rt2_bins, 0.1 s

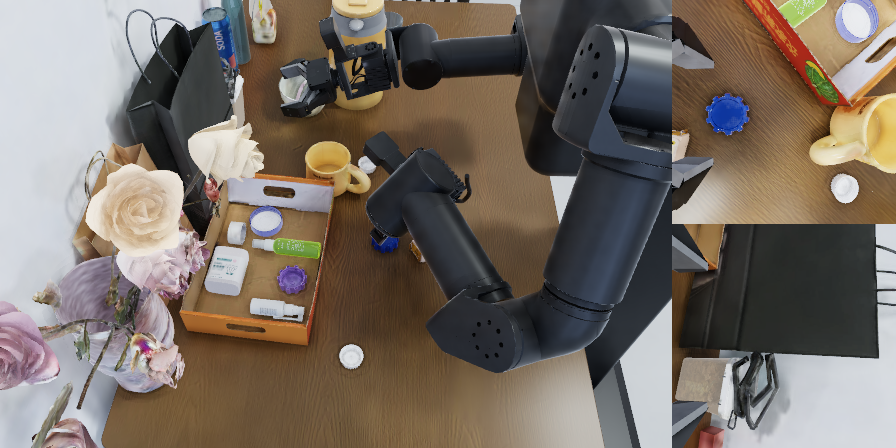R 471 -242 168, 96 12 -25, 13 -99 2, 107. L 223 14 69, 25 -24 -94, -71 -71 -1, 82. Camera 275 698 950, 5 -61 -79, -100 -7 -1

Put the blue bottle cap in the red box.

0 128 128 128 128 128 128 0 129 127 123 128 128 128 61
